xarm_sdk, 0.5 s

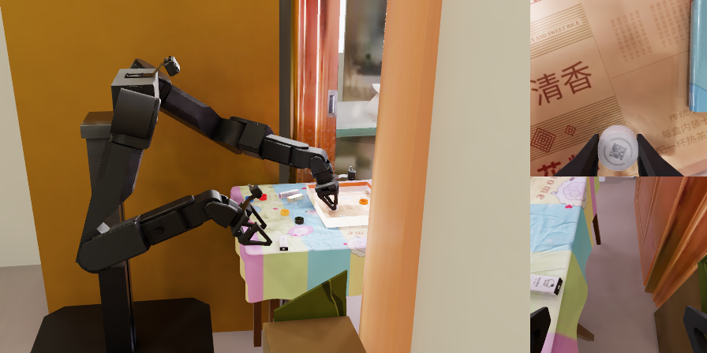R 332 -265 102, 83 1 -56, 1 -100 0, 99. L 610 84 24, 33 -11 -94, -33 -94 0, 28. Camera 150 -1693 791, 12 93 -34, 99 -13 0
right.set_servo_cartesian([331.7, -264.7, 101.6, 179.9, -55.9, 0.8])
right.set_gripper_position(845)
left.set_servo_cartesian([610.4, 83.7, 23.8, -179.9, -20.3, -19.6])
left.set_gripper_position(239)

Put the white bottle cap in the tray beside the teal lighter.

right.set_servo_cartesian([331.7, -264.6, 101.4, 179.9, -55.9, 0.9])
left.set_servo_cartesian([610.7, 82.8, 24.0, -179.9, -20.3, -19.4])
left.set_gripper_position(345)
